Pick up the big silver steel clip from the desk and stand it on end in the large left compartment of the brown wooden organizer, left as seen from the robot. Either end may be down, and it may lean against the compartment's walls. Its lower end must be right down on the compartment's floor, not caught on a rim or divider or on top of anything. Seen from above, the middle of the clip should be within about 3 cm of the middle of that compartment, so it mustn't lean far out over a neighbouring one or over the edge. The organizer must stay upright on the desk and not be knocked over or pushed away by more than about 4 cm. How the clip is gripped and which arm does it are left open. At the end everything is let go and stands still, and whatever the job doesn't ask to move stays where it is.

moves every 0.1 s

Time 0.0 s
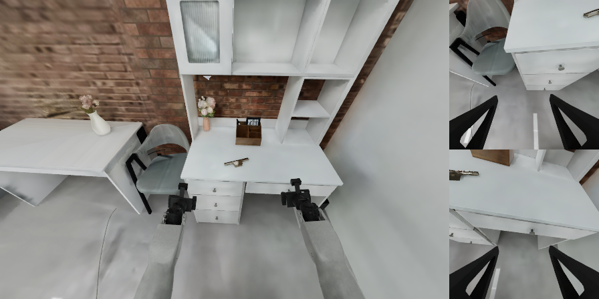C543 R590685363509559580599484501089e579658211 L446692361495563578599512496089e448658210 E500542

R500495500 L500495500500508499500 E499500
R500490500 L501488501500516498500
R500487500 L492484501501519500500
R500485500 L486482503502518501500
R501486500 L492484502501519500500
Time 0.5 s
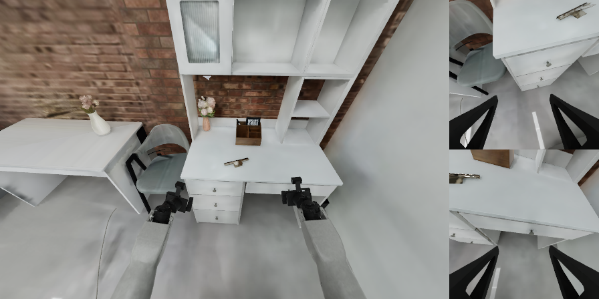C543 R590681362509559580599484501089e579658211 L447688360519564575595507469089e431655211 E500542

R501487501 L497486502500519499500
R502488501 L497486503501519499500
R501488501 L494485504502518499500
R501489501 L493488503501518499500
R501490501 L494490503500519499500
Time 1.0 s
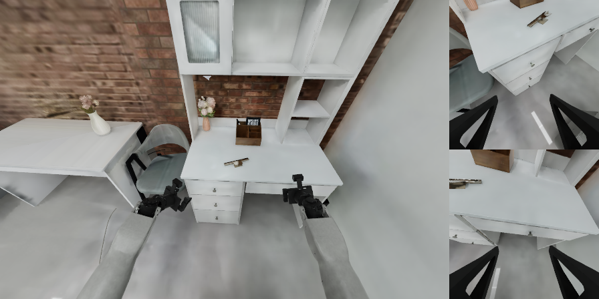C543 R590677363509559580599483501089e580658211 L448682359547562563579502439089e412647216 E500542

R501491500 L495489503501519499500
R501491500 L493488504501518499500
R501491500 L493489504501518499500
R501492501 L494490504501519499500
R501492501 L494490504501519499500
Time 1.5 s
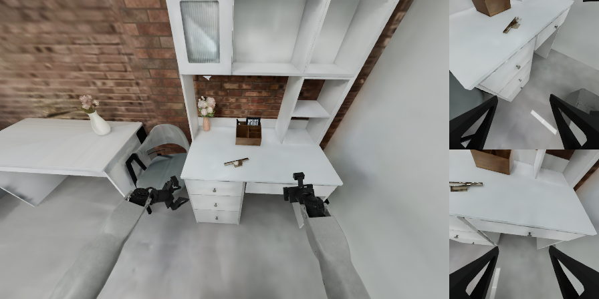C543 R590674363510559580599483501089e580658212 L448679358568560542553499415089e400639227 E500542

R501493501 L494490505501518498500
R501494500 L494491505501518498500
R501495500 L495492505501518498500
R501496500 L496493506502510499500
R501498500 L496494507
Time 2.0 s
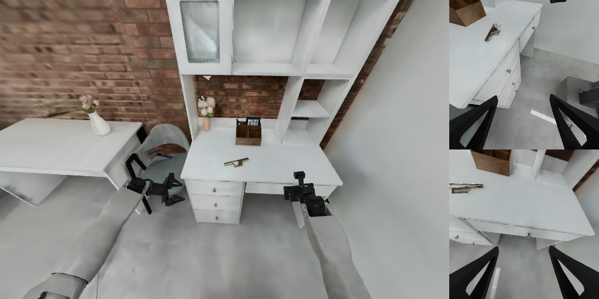C543 R590672363510559580599483501089e580658212 L447676359578557524530498405089e397635238 E500542

L498497502
R501498500
hold
hold
hold
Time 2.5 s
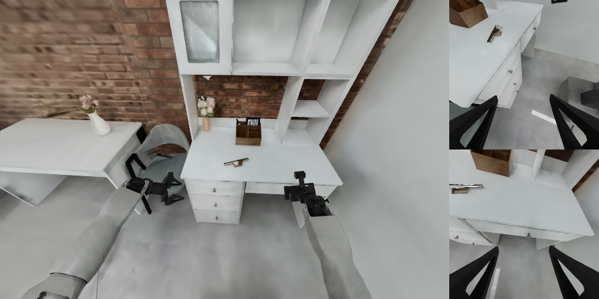C543 R590672363510559580599483501089e581658212 L446676359578557524530499405089e397634239 E500542

hold
B504497500
B508494500
B512491500
B514488500
B515487500
B516487500
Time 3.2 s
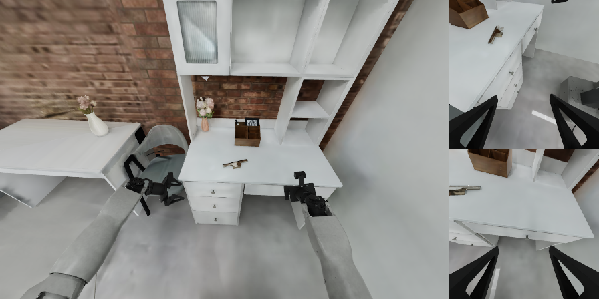C542 R590667364508559580599483502089e582654213 L446672358578557526532499405089e398630237 E500542

B516487500
B516488500
B516488500
B516488500
B516488500
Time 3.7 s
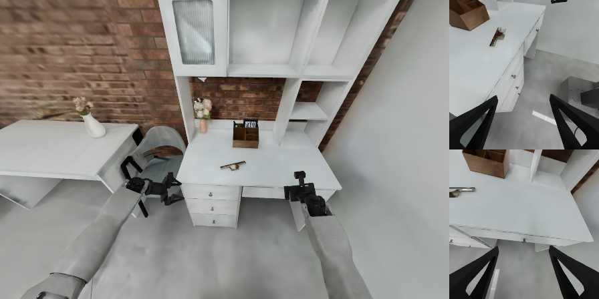C542 R591669363509559580599483501089e582655212 L447673359578557525531499405089e398631237 E500542

B516488500
B516487500
B516487500
B516487500
B516488500
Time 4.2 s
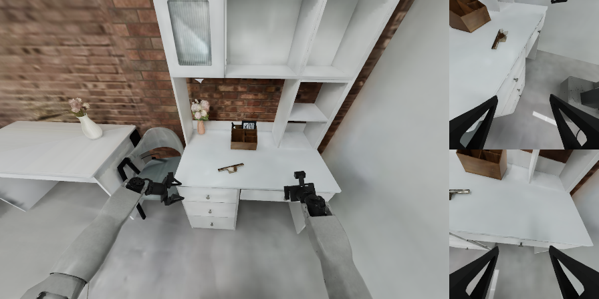C543 R591668362508559580599483502089e583654211 L447672356578557526532499405089e399630235 E500542

B516488500
B516488500
B516488500
B516487500
B515487500
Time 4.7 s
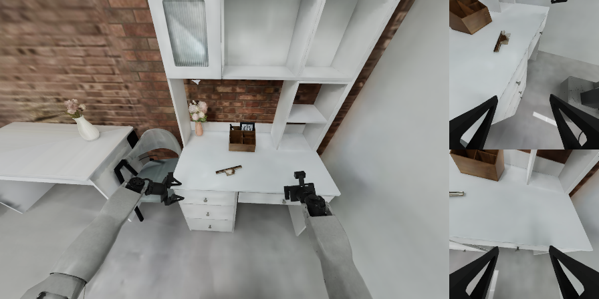C542 R592667363508559580599483502089e584654212 L448672357578557526532499405089e400630236 E500542

B515487500
B515488500
B516488500
B516488500
B516488500
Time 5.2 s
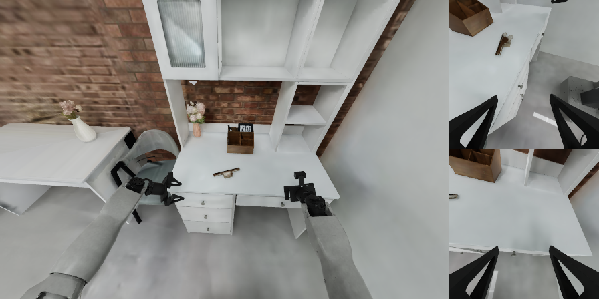C542 R589669365508559580599483502089e582655214 L445673360578557526532499405089e397631238 E500542

B516487500
B516487500
B516487500
B516488500
B516488500
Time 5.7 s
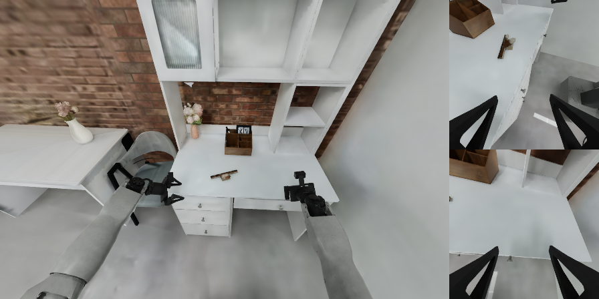C543 R591669363509559580599483501089e582655212 L447673358578557525531499405089e398631237 E500542

B516488500
B516488500
B516487500
B516487500
B516487500
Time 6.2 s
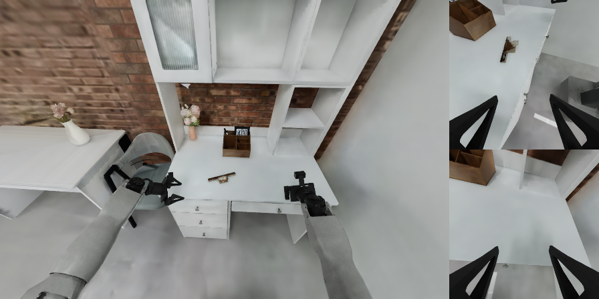C542 R589668366508559580599483502089e581654215 L445672361578557525531499405089e397630239 E500542

B516488500
B516488500
B516488500
B515488500
B515487500
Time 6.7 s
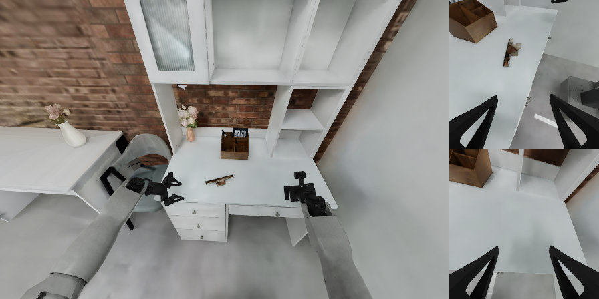C542 R591666362508559580599483503089e585652211 L448670355578557526532499405089e400629234 E500542

B516487500
B516487500
B516488500
B516488500
B516488500
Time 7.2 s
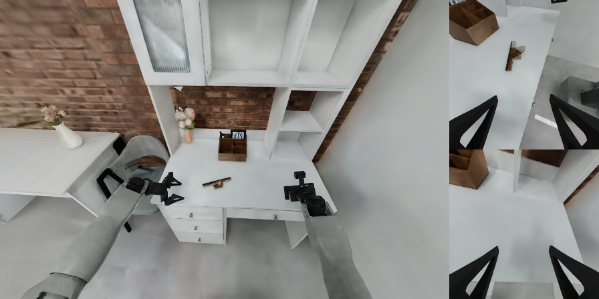C542 R591668365509559580599483501089e581654214 L447672361578557525531499405089e397630240 E500542

B516488500
B516487500
B516487500
B516487500
B516488500
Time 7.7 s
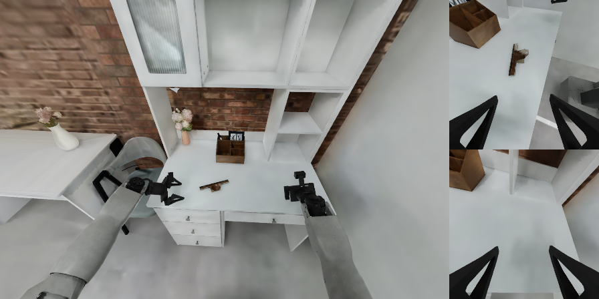C542 R597664367509559580599483502089e589650216 L453668362578557525531499405089e405626240 E500542

B516488500
B516488500
B516488500
B516487500
B516487500
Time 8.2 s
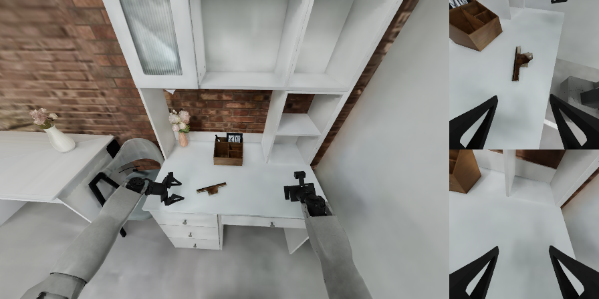C543 R590668363508559580599483502089e583654212 L446672357578557526532499405089e399631235 E500542

B515487500
B515488500
B515488500
B516488500
B516488500
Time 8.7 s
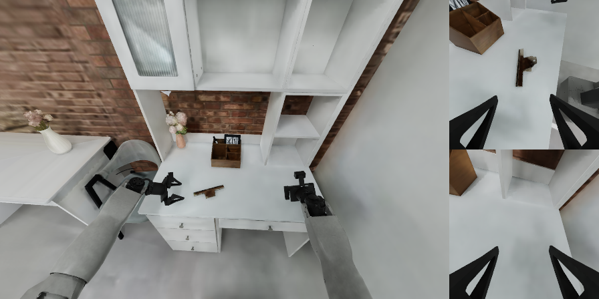C542 R590669364509559580599483501089e582655213 L447673360578557525531499405089e398631239 E500542

B516487500
B516487500
B516487500
B516488500
B512491500
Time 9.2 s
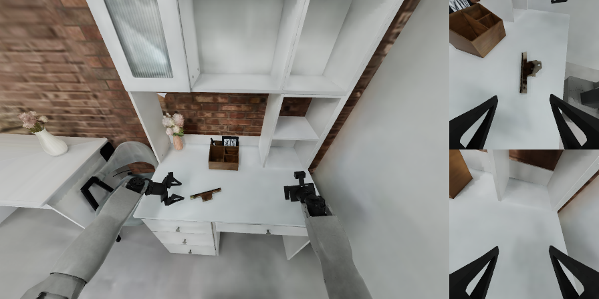C542 R592668363509559580599483501089e582654212 L448672359578557525531499405089e398630238 E500542

B508494500
B504497500
hold
hold
hold
L508513501500500500473
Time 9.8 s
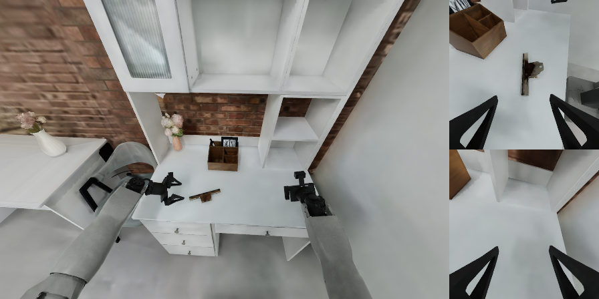C542 R589669362509559580599483502089e580655211 L445673357578557525531499405083e397632235 E500542

L517525503500501500473
L521529503499501500486
L521527503
L516520505500501500500
L511516506
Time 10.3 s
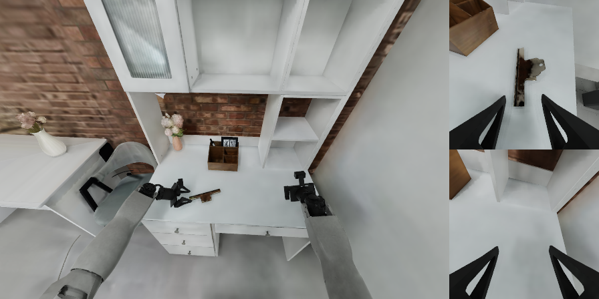C542 R589669362509559580599483502089e580655211 L454686357579557523529498404061e403635238 E500542

L509513505
L508511504
L506509501
L505508501
L503507502
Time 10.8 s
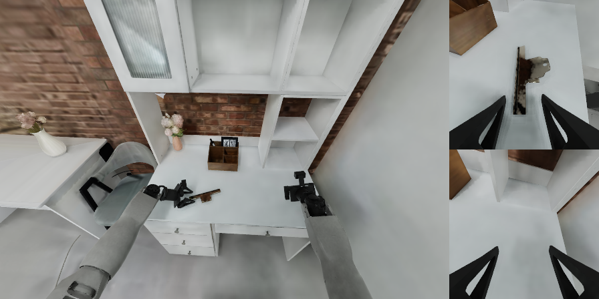C542 R589669362509559580599483502089e580655211 L456690358579557523529498404061e406637239 E500542

L503508502
L504507502
L505508502
L504507502
L503504501
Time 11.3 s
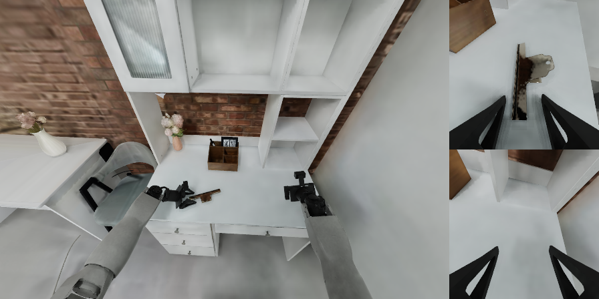C542 R589669362509559580599483502089e580655211 L458693358579557523529498404061e408637240 E500542

L501502501
hold
hold
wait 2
L501500500500500500460
L501500500500501500460
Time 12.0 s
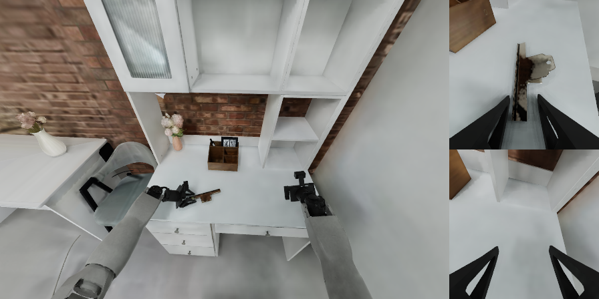C542 R589669362509559580599483502089e580655211 L458694359579557523529498404038e408638241 E500542

L500500500500500500460
L500500501500500500473
L500500500500500500473
L500500500500500500473
L500491499
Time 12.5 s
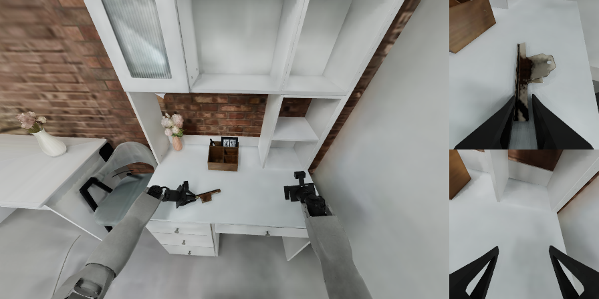C542 R589669362509559580599483502089e580655211 L458693359579557523529498404029e408637241 E500542

L500482499
L498474506504505505490
L494467515509511510490
L491462523511513513490
L493455527512512512490
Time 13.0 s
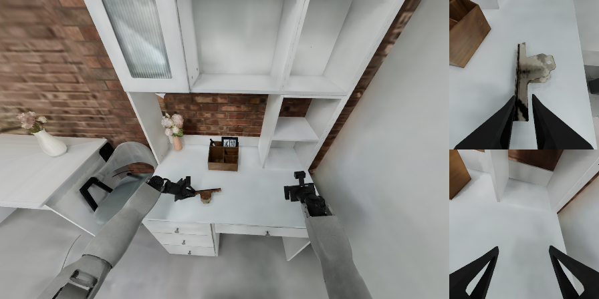C542 R589669362509559580599483502089e580655211 L458684362573566517515510402029e405633246 E500542

L496458526512512512490
L498462523511513512490
L500465522510513512490
L501464524511513512490
L501463525512513511490
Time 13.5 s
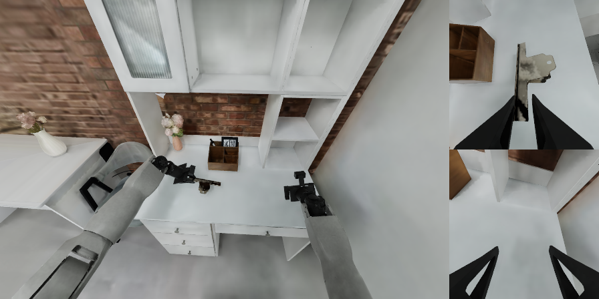C542 R588669362509559580599483502089e580655211 L458669372561578514487527405029e402625259 E500542

L502463525511512511490
L503465525511512512490
L504465525511513512490
L508467524511513511490
L510468524511513511490
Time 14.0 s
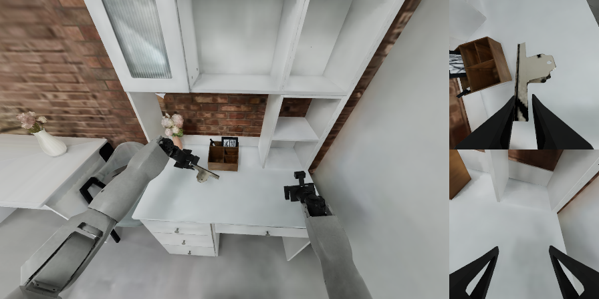C542 R588669362509559580599483502089e580655211 L459655383546587517460538417029e404616270 E500542

L512470524511513511490
L513472523510513511490
L513473522510512511490
L513474522510512512490
L514476521510513512490
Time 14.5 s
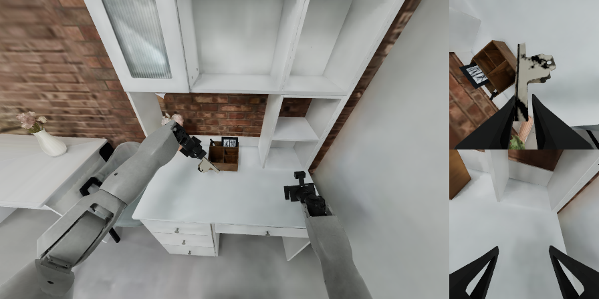C542 R588669362509559580599483502089e580655211 L465644393531592524434539436029e408609281 E500542

L516476521510513511490
L517477520511513511490
L517479519511513511490
L517482517510513511490
L518483517510512511490
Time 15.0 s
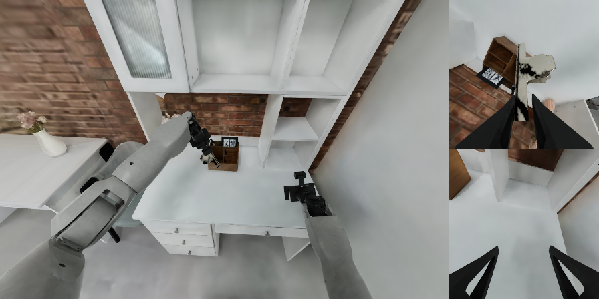C542 R588669362509559580599483502089e580655211 L472637402518592534414531460029e414604288 E500542

L518485516510512512490
L518486515510513512490
L518488514510513511490
L517490513509512511490
L510493508505507507490e499485508
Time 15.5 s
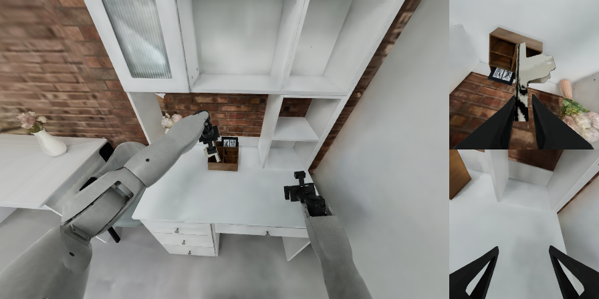C542 R588669362509559580599483502089e580655211 L481633409508588546403517484029e418600293 E500542

L510494507505507506490e497483508
L508491510507507506490
L502490511507506507490
L502493506504504504490
L503496504503504504490e496487505
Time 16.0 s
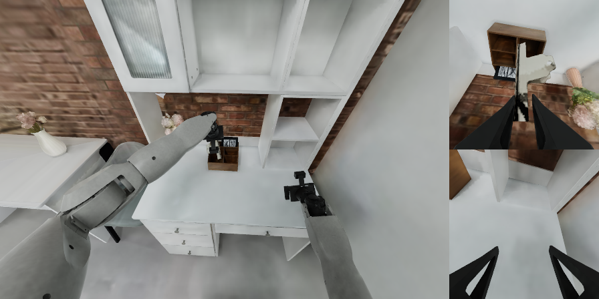C542 R588669362509559580599483502089e580655211 L485632412505585553400508496029e418595296 E500542

L504499504503504505490e496485505
L503495506504504505490
L502490508506503504490
L504492507505504504490
L502497504503503503490e497488504
